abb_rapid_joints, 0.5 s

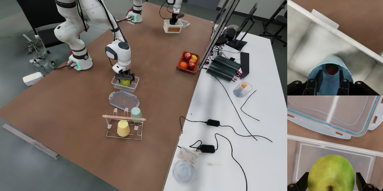R joints 2 12 -6 -146 2 158 62, 454 -570 37, 0 0 -100, -92 -39 0, 88. L joints 4 12 -2 -139 2 152 28, 495 567 60, 0 0 -100, -44 -90 0, 35. Camera 844 -1189 863, -20 56 -81, 90 43 8
T_ROB_R: MoveAbsJ [1.6,11.6,-5.6,-145.9,1.8,157.6,62.2], vmax, fine, tool0;
T_ROB_R: g_MoveTo 87.6;
T_ROB_L: MoveAbsJ [3.9,11.5,-2.3,-139.0,1.7,151.8,27.6], vmax, fine, tool0;
T_ROB_L: g_MoveTo 34.9;

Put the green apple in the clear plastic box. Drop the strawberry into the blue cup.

T_ROB_R: MoveAbsJ [1.8,0.1,-6.1,-145.4,-0.8,145.7,64.0], vmax, fine, tool0;
T_ROB_R: g_MoveTo 88.4;
T_ROB_L: MoveAbsJ [4.1,1.1,-2.5,-137.7,-0.1,140.3,28.5], vmax, fine, tool0;
T_ROB_L: g_MoveTo 28.4;
